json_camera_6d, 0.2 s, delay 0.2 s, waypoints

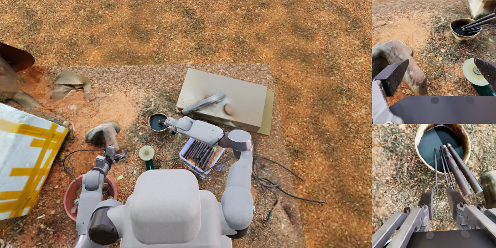R -96 33 1550, -31 8 95, 42 -88 21, 23. L -396 135 1393, 19 -48 86, 97 24 -8, 101. Camera 1569, 1 -39 -92
{"right": {"position": [-0.096, 0.033, 1.550], "rotation": [-0.854, -0.463, -0.238, 0.422, -0.883, 0.206], "gripper": 0.023}, "left": {"position": [-0.396, 0.135, 1.393], "rotation": [0.169, -0.844, -0.508, 0.967, 0.242, -0.082], "gripper": 0.101}}

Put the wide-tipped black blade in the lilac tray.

{"right": {"position": [-0.100, 0.041, 1.571], "rotation": [-0.856, -0.462, -0.234, 0.420, -0.883, 0.208], "gripper": 0.022}, "left": {"position": [-0.396, 0.135, 1.393], "rotation": [0.169, -0.844, -0.508, 0.967, 0.242, -0.082], "gripper": 0.101}}
